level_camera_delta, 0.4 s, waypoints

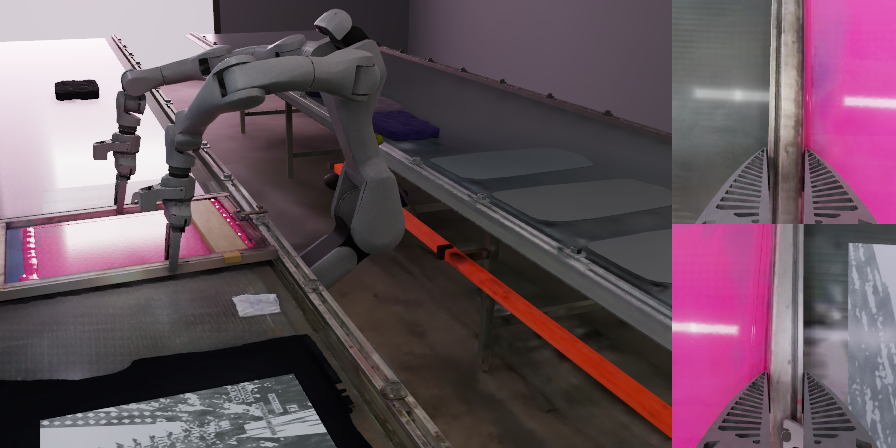R -697 789 2333, -18 98 -7, -39 0 92, 44. L -436 790 1867, -14 99 -6, -38 0 92, 45. Base. Camera 833, 0 34 94, 100 0 0

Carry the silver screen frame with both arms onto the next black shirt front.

R507475488501500501456 L506474488500500501455 B500500500
